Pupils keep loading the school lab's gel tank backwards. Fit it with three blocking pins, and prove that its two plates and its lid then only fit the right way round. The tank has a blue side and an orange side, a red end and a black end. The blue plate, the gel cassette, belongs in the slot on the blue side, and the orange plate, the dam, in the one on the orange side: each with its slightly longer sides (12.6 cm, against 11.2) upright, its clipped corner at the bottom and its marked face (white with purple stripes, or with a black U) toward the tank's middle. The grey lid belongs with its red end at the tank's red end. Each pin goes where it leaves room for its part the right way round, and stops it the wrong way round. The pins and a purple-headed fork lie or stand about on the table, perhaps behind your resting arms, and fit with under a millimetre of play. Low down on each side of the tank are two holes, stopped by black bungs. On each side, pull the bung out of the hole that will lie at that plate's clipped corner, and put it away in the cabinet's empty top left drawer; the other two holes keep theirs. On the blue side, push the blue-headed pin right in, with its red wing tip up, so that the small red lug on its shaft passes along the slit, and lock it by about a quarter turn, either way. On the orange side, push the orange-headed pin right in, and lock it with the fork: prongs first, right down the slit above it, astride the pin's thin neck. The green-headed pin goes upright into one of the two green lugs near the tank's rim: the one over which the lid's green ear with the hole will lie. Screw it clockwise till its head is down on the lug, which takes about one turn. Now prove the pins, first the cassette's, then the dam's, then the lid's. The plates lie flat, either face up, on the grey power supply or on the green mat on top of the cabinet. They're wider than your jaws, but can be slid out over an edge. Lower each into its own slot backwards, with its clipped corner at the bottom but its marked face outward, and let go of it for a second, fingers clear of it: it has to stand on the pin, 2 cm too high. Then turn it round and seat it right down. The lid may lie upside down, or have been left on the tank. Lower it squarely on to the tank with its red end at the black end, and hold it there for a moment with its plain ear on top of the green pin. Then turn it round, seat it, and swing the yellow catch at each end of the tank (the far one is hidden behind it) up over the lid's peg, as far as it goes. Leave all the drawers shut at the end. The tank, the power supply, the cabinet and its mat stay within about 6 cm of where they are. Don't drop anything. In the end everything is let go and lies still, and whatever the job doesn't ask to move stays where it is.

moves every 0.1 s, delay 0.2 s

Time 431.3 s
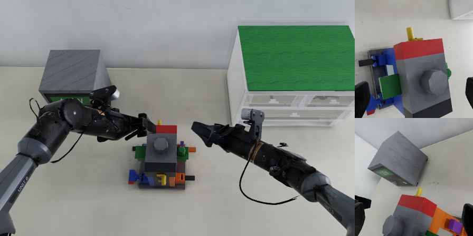C560 R518663339427530562559573534099 L476667333548583529587453489099

hold
hold
hold
hold
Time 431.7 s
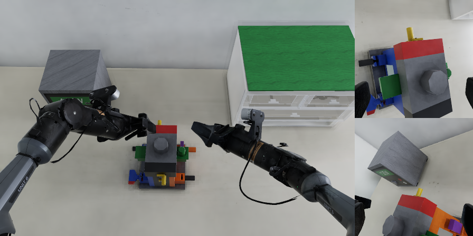C560 R518663339427530562559573534099 L476667333548583529587453490099

hold
hold
hold
hold
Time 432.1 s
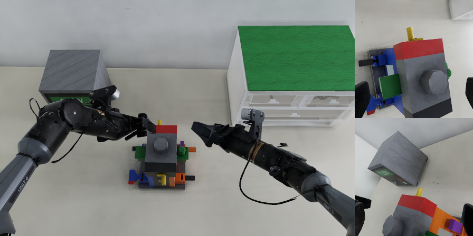C560 R518663339427530562559573534099 L476667333548583529587453490099

done
